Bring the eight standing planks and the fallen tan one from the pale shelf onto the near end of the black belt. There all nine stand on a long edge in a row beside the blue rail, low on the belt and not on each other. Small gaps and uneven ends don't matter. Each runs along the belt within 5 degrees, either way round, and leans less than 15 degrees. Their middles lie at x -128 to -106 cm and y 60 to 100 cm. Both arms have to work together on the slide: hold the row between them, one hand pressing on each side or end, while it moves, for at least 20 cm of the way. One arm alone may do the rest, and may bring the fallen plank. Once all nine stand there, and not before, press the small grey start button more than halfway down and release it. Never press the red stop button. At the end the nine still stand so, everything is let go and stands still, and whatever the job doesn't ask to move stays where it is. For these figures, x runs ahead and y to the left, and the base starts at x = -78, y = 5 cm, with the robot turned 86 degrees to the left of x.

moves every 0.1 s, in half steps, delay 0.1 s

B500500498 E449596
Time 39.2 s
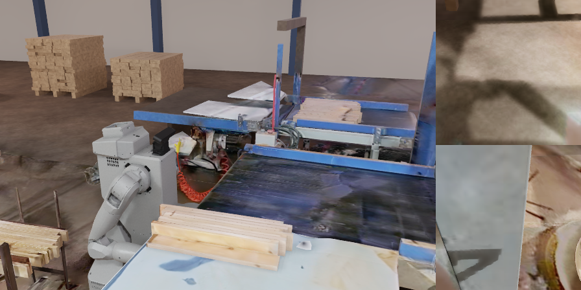C520 R487822632586537466463499407089e342811696 L532821748588536467466497406089e380812796 E499526

R497506497 L499504503 E449597
R497506497 L499504503 E471557
R496504498 E499510
R496504498
R496504498
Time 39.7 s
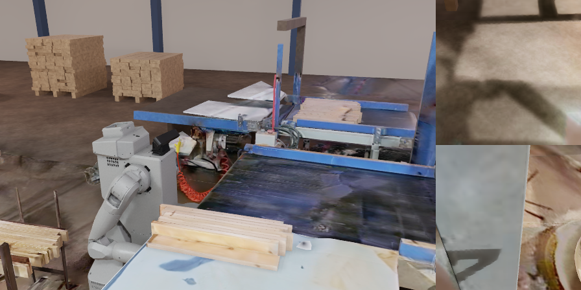C520 R487822632586537465463499407089e340810696 L532821748588536467466497406089e379811797 E490543

R468502500 L488506512
R439502503 L475508521
R418508506502498503500 L462510527
R440514505e440468500 L473510521
R445508505 L473508518499500498500e476482535
R437502502500500500500 L473504521e474478538
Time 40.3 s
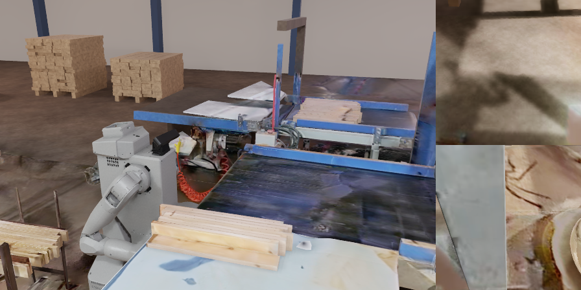C520 R474823633586538467464501407089e328803699 L527822751588535467466496406089e373808800 E490543

R421502504 L464508530
R440512505 L473512521
R445510505504498502500 L475508521
R438500501 L472502523499500498500
R420500498 L465502532
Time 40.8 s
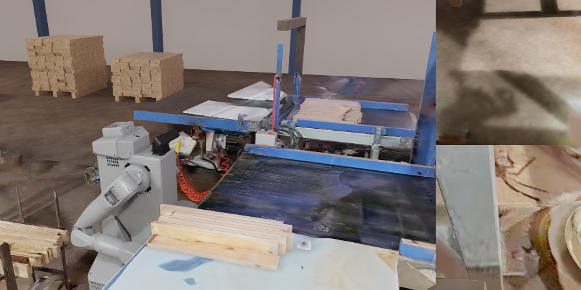C520 R460822633587537467464502407089e317794701 L521822757588533467466497406089e368803806 E490543

R440512505 L471510522
R444510503504498502500 L472508523500502500500
R440500496 L471502529498502497500
R423500494e460444535 L465504539
R416510491504500502500e483452570 L459510545498500501500
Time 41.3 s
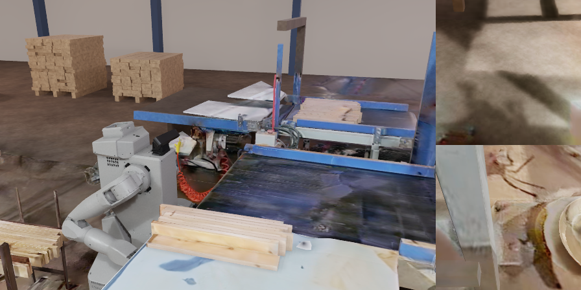C520 R444823632587538469466502406089e308784707 L514824764589532467466497406089e360797810 E490543

R420508486 L458506548
R448504486 L473502537
R464500482504502500500e517498541 L475506533499500498500e471476498
R469494474 L477500536e471476494
R469470458502502499500 L480500549496498498500
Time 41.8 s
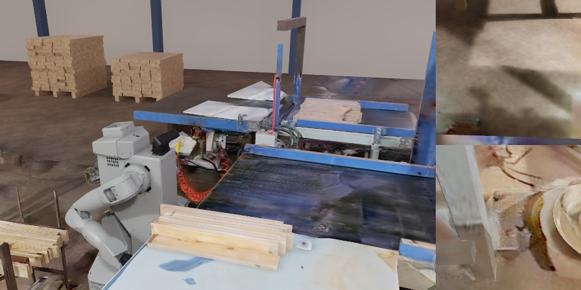C520 R433822629588538471466506406089e309779720 L508823772589530465465496407089e354791813 E490543

R479450464503502498500 L481506546
R487446473 L489502532
R490440476501498497500 L493498532497500499500e487494486
R490438478 L495492535e488496479
R489430474502500499500e508512498 L498488540495496499500
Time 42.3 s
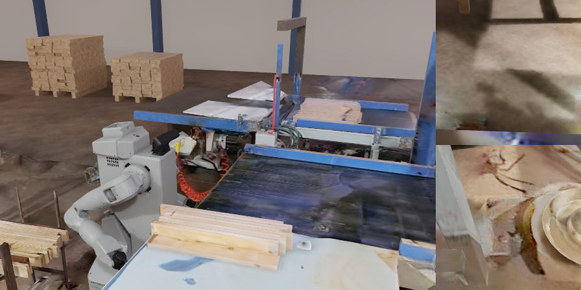C520 R427810620588538470465508407089e308779718 L505822783589528465465495406089e350787813 E490543

R496452486e516516507 L496494521
R499452487 L497490523
R497444488 L498482529497500499500
R491426477e516522491 L499476538e493500483
R497450488e524526502 L497486523e493504472
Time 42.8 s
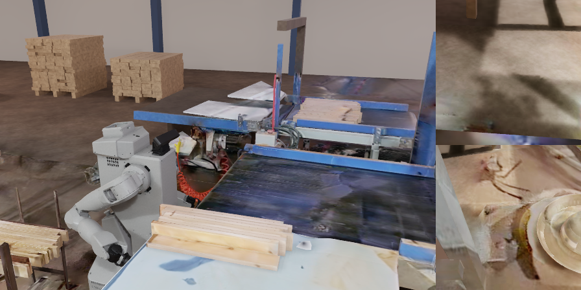C520 R424795615588539471465509407089e309782716 L505818790590526464465492407089e348786812 E490543

R503450489 L499482519496498500500
R498442489 L500474516
R494424482 L504462526
R500422488500498500500e518534464 L501462518e499504482
R502424492501498502500e521540457 L499466505497502499500e496506474
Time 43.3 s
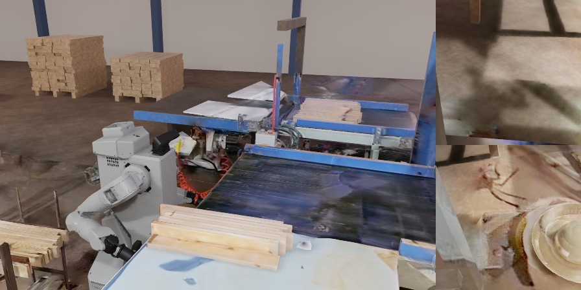C520 R423781612587539471465510407089e312787710 L505812795590526464465491407089e347786810 E490543

R505422488 L499466503
R505416493499498503500 L500456500
R502408492 L499444498
R504404495498498501500 L500432500e499506482
R506408494498498501500 L499434498e501510478
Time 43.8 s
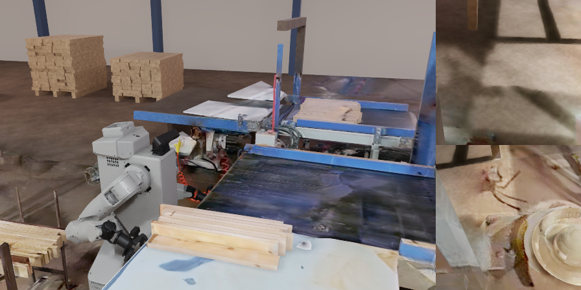C520 R422762610587541472465511407089e312791697 L505802795590525464465490407089e347786808 E490543

R503418498499496505500e399404383 L500428500
R500422500500496507500e398386386 L502422496
R501418502500496507500e415390390 L502418499
R504420502500496507500e436398399 L502416499e520522491
R504424502500496507500e465416432 L501412497e520506483
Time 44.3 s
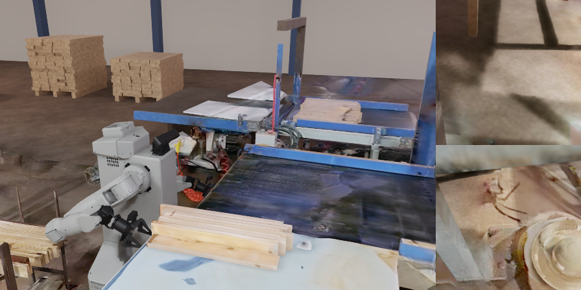C520 R422741608587541472464511407089e298776675 L505784796590526464466490407089e348787807 E490543

R504432502499496505500 L502408496
R500428500499500498500 L500404496
R499444498500500504500 L499430498
R501450497500500504500e501434506 L502430496e504440484
R499464503505498509500e503430521 L502460499e495422475
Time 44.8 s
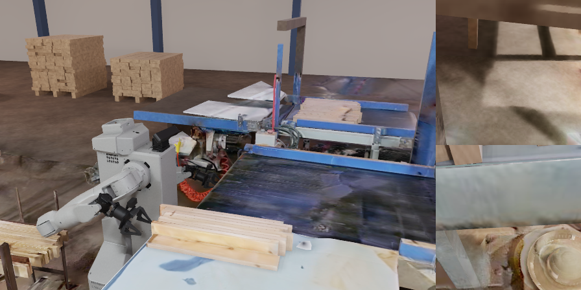C520 R422728608587541472466509407089e293762665 L505766795590525464465490407089e352786806 E490543

R496442498502500508500e501422518 L501436506e499422478
R499432498501500502500e501418509 L500414500e504424484
R496442498503500505500e502422515 L501432502e498418480
R497444495502502508500e502422515 L501424497e500418484
R498432497501502502500e501418509 L500416500e503422489
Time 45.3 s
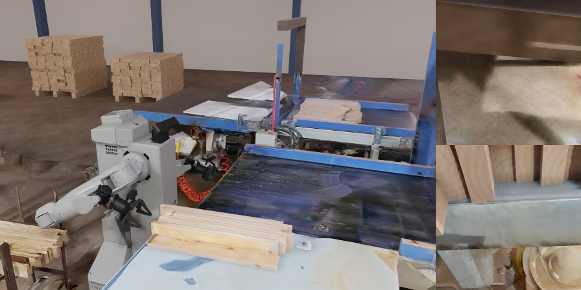C520 R423718608587542474467510406089e293750666 L505752795590525464465490407089e353774805 E490543

R496444498502500508500e503422517 L500434504e495416484
R496444498503500510500e502422515 L502424496e498418485
R498434497502500503500e501418509 L500416500e504420491
R497444495504502507500e502422515 L499434503e495414487
R497446495502500503500e501420513 L501426497e497416488
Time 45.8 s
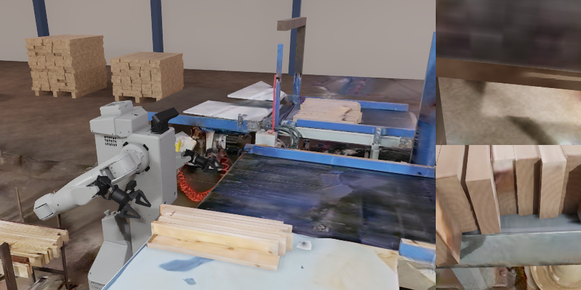C520 R422707608586543473466509406089e293739667 L505738796590525464466490407089e354763805 E490543

R496458498504500507500e503424521 L500452500e487410482
R494444494502502508500e502420515 L500436504e495414487
R496434493502502503500e501418509 L499422503e499418491
R497444495502500508500e503420512 L499438503e492412486
R498444492500500504500e502420511 L501430497e495414487
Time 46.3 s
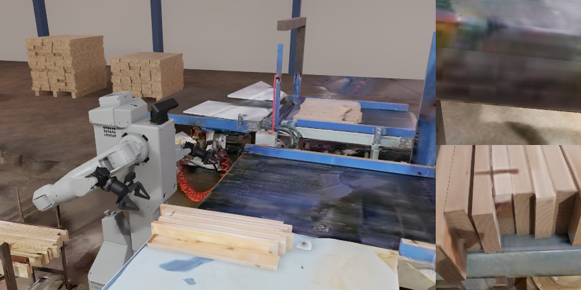C520 R422696606585544473466508406089e294725668 L505724796590525464465490407089e354749805 E490543

R497458495504500507500e502424520 L500454500e486410480
R494446490504500507500e503420512 L500442504e493412483
R494434485502500503500e500418504 L499428503e497416488
R493446488504502507500e502420511 L499442503e491412484
R495446487503500505500e502420508 L502436499e494414485
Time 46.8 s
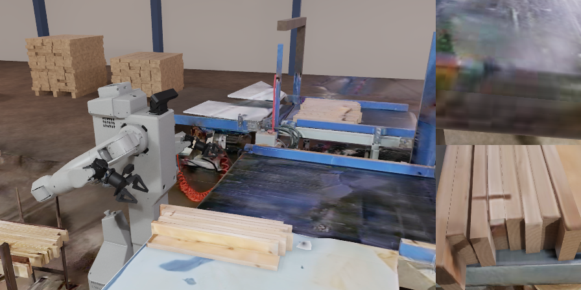C520 R421686604585546473466509406089e294713668 L505712796590525464465490407089e354737805 E490543

R495460491505500509500e502422515 L502458499e488410479
R492444482502502508500e501418506 L503446501e494414485
R491436480502500503500e502416499 L506434499501500506500e509424495
R493446483502500508500e500418504 L505448497e500418493
R492448482503502510500e501418502 L512436493501500502500e508422498
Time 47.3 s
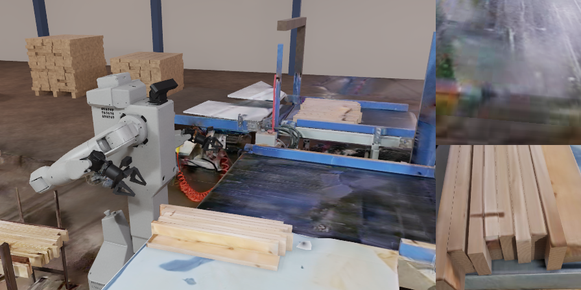C520 R419677600584548473465509407089e294701668 L506701795589527464465490407089e355725806 E490543

R491438477502500503500e501416495 L516430488500500507500e523432507
R492446482505500509500e501418502 L513448495500500507500e509422504
R493448476501500506500e502416496 L519436489500502504500e521428508
R496460489505500509500e503420505 L509460495e498414497
R492448482505500509500e502416499 L517448493501500506500e518426508
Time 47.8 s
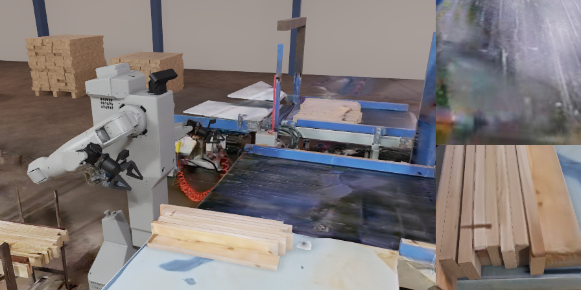C520 R418669597583550475466509406089e294690667 L508692793588531464466488407089e359716809 E490543

R490438471503500505500e501414490 L524434486501502509500e540438516
R491450477503502510500e501416497 L520446491500502507500e522426515
R490448476504502511500e501416495 L524436486500502504500e529430513
R489440474503500505500e501414490 L521440488501500513500e540434513
R491450477505502509500e501416495 L517448490501502509500e520422514
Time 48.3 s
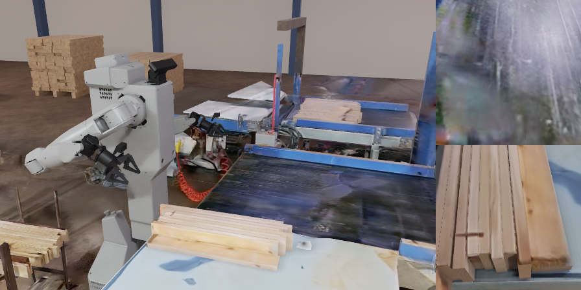C520 R416658591582552477467510406089e294676665 L513682790584540464467485407089e366706814 E490543

R497470488503502510500e501438502 L512462493e499434503
R501484502504500507500e500458504 L501490502e481448491
R498482501 L497500506
R499490498 L499496503
R500496500
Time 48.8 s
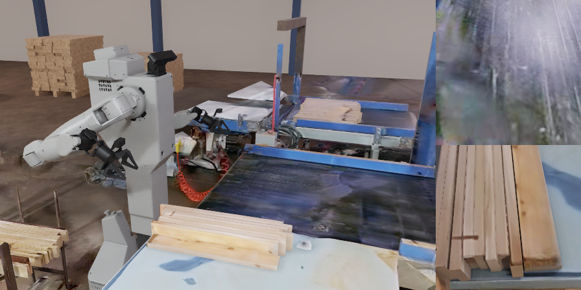C520 R415655590580555477466510406089e294668665 L514677789584540463466486407089e369699816 E490543

hold
R499496498
R499496498
hold
R498496501
hold
R500496500
R500496500
R500496500
R500496500
R501496502
R501496502
R500496500
R500496500
R500496500
R500496500
R500496500 L500496500
R500496500
R500496500
R500496500
R513510495497498499460 L522494478496502509460
R526522489496498498460 L543490459492502518460
R532528488496498498460e524530486 L563482442489504520460e637496638
R521510488496498498460e526534489 L550480454496506516460e613474649
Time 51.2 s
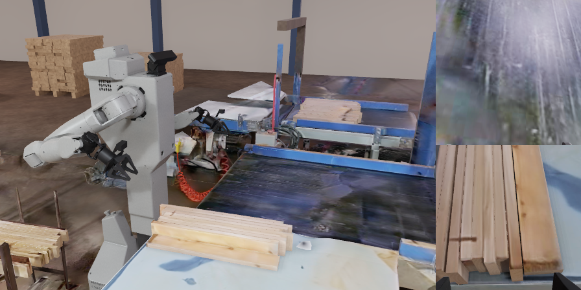C520 R419660588580554476467507406040e296670664 L519676784581542460467478408039e377701820 E490543

R523508489495498496461 L554492450495506524461e639468653
R529516486494498497476 L562492436494508529476e671464648
R533526485495498499500 L572488425491508533500e698472627
R523514489e522522487 L563490437496508528500e677466612
R524512486496498498500e527528487 L567488428495508531500e691470587
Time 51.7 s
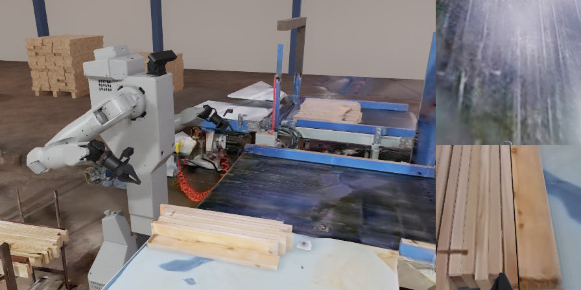C520 R425664585582552475468504405000e300675661 L527676777574550456468468410000e398698839 E490543

R533516485495498496500 L569486424495508531500e699468573
R538524482496498498500 L573484420493508532500e706462562
R527512487 L561480438497506523500e667450559
R529510483496498500500 L556480437497506523500e660440555
R537518480495498499500 L551484433497506523500e655434546
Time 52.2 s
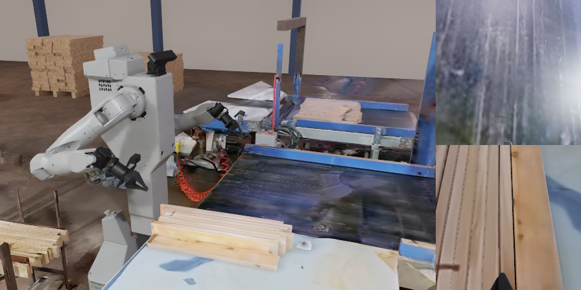C520 R431670583583550476470503405000e305680657 L536676764563560450471458414000e425694850 E490543

R542522480e532522472 L547482430497504518500e645432538
R547520477e539526468 L536482428498504513500e629436526
R553518471496498498500 L523482424499504510500e615442514
R542512477 L512484442500502507500e587446514
R541508476 L503484442500502504500e576456504
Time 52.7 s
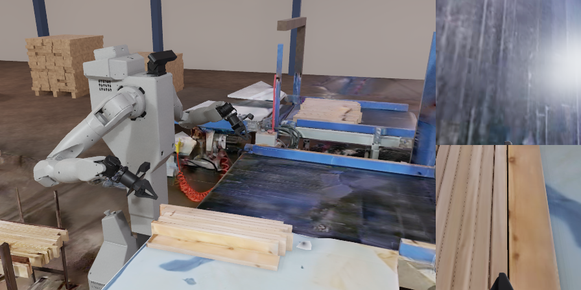C520 R443677578584550477472501404000e312685649 L541676746551566445475450417000e452683855 E490543

R548510472500502500500 L498484438
R550512475 L497484444500502500500
R548504472503500501500e529494443 L492484435e562466491
R549506469e525484436 L489490434497500502500e574446500
R555508468504498502500 L492488431500502500500e586436496
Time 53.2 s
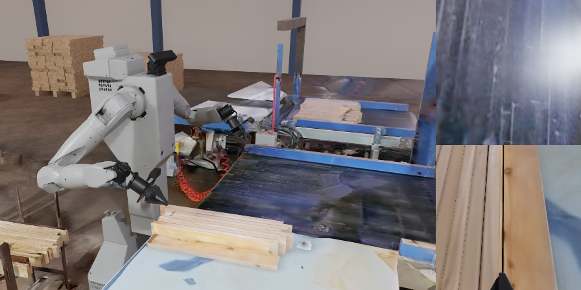C520 R453681572583551476470503404000e320686638 L538678731548568444475449417000e466678852 E490543

R557508471 L490486424500502500500e589444482
R555500468504500500500 L489488414498502501500e594446470
R552504470505500501500e527468431 L484492405e603440462
R535498477e505454437 L488490421e591438470
R533500478502498503500e506450436 L486490413498500501500e597438459
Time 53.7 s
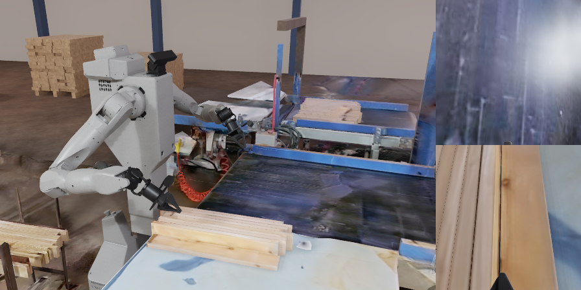C520 R465684566583552479471507404000e327685627 L536678720546568443475448418000e478671850 E490543

R535508477504498507500 L483492403e606436447
R544512476506498506500 L481494393499500503500e612432434
R533498481 L484494405e602434440
R530494480504502500500e511456452 L479494394e608432427
R531500482505500501500e509444444 L476496384500502500500e612430413
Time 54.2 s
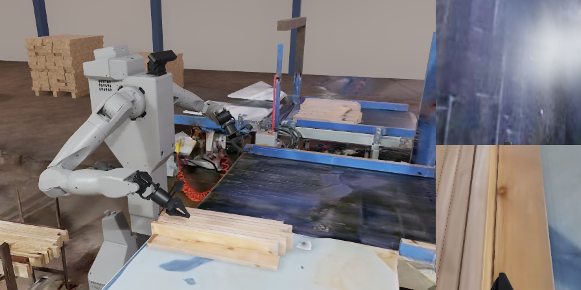C520 R473687562582555482472511405000e332678615 L533679709545568442476447419000e489665844 E490543

R536506479505498504500 L474498374500502500500e615430400
R525504483 L478496388e601436408
R521496485504500502500e513460462 L475498382500502500500e600438397
R522502487506500503500e511450459 L473498375e598440387
R527508487506498506500 L471500371e595444377
